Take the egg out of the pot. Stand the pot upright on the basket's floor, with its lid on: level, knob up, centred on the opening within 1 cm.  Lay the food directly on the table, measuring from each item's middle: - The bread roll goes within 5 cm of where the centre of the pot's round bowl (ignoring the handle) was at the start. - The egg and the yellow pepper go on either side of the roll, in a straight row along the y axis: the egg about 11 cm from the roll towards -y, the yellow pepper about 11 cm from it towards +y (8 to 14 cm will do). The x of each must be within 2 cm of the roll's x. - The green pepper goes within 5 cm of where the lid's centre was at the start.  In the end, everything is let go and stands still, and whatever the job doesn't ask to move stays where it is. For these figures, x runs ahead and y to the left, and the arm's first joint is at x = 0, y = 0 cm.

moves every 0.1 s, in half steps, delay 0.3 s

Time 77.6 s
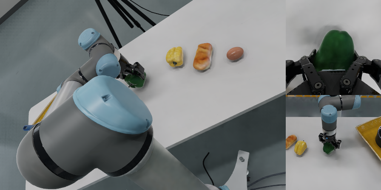C550 R390678379500600501401500516076

hold
hold
R503504489
R517510459
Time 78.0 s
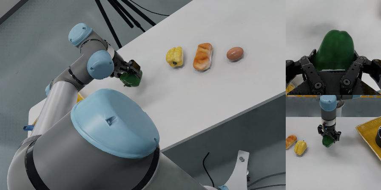C550 R392669375500600501401500516076

R534516416
R549524379
R560534357
R566544351
R564546359
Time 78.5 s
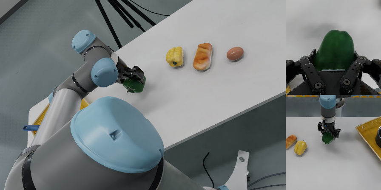C550 R398673358500600501401500516076

R555542383
R536528423
R517512465
R502502492
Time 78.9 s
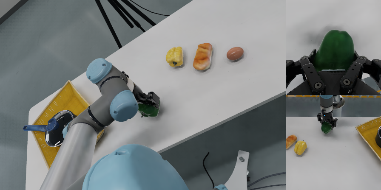C550 R409681336500600501401500516076

hold
hold
hold
hold
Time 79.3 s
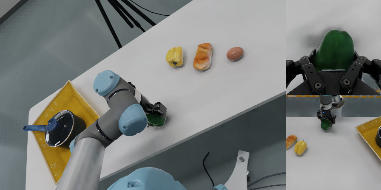C550 R411682332500600501401500516076

R500502500
R500504500
R500506500
R501508498
R501508498
R501506498
R500506500
R500506500
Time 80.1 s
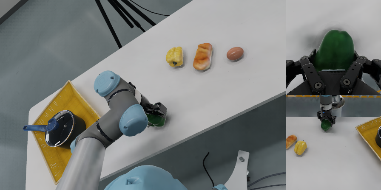C550 R411684332500600501401500516076

R501506498
R500500500
hold
hold
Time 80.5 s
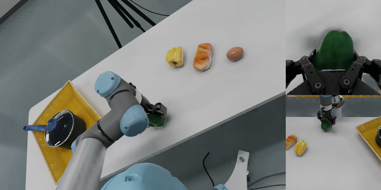C550 R410684332500600501401499516076

hold
hold
R500498500500500500514
R500498500502500501513
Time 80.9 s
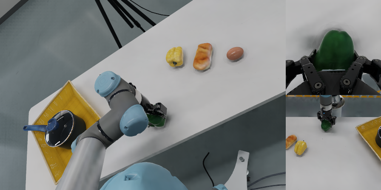C550 R410684332500600501401500516076

R500498500502500501513
R500498500500500500510
R500480500
R500460500
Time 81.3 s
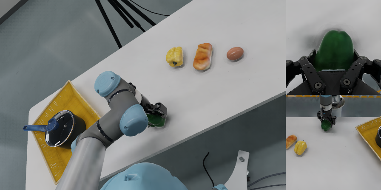C550 R410684332500600502401499516089

R500426500
R501404498
R500388500
R501388498
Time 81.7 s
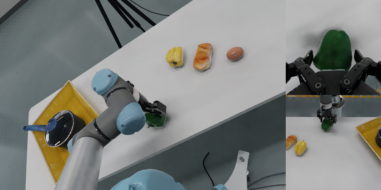C550 R410678332500600501401500516089

R500430500
R500470500
hold
hold
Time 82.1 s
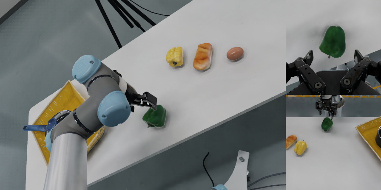C550 R411659332500600501401500516089

hold
hold
hold
hold
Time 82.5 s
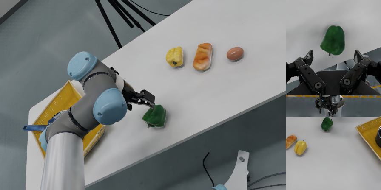C550 R411659332500600501401500516089

hold
hold
hold
hold
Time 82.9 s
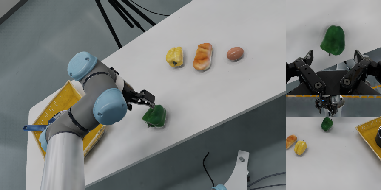C550 R411659332500600501401500516089

hold
hold
hold
hold
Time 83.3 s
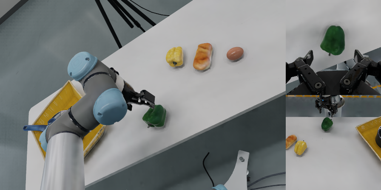C550 R411659332500600501401500516089

done
